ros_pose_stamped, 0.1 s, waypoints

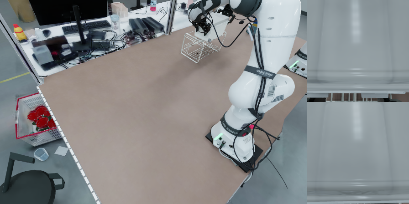R 578 -123 220, 0 46 -89, 100 1 0, 70. L 578 107 217, -1 -45 -89, -100 -1 2, 70. Camera -51 1148 750, 46 -47 -75, -64 -76 8
right_pose: {position: {x: 0.5782, y: -0.1228, z: 0.2198}, orientation: {x: -0.682, y: -0.692, z: -0.167, w: 0.168}}
right_gripper: {position: 0.0703}
left_pose: {position: {x: 0.5783, y: 0.1072, z: 0.2166}, orientation: {x: 0.694, y: -0.682, z: 0.156, w: 0.168}}
left_gripper: {position: 0.0698}

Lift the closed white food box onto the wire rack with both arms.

right_pose: {position: {x: 0.5797, y: -0.0900, z: 0.2138}, orientation: {x: -0.676, y: -0.692, z: -0.181, w: 0.177}}
right_gripper: {position: 0.0698}
left_pose: {position: {x: 0.5781, y: 0.0759, z: 0.2226}, orientation: {x: 0.688, y: -0.680, z: 0.179, w: 0.179}}
left_gripper: {position: 0.0693}
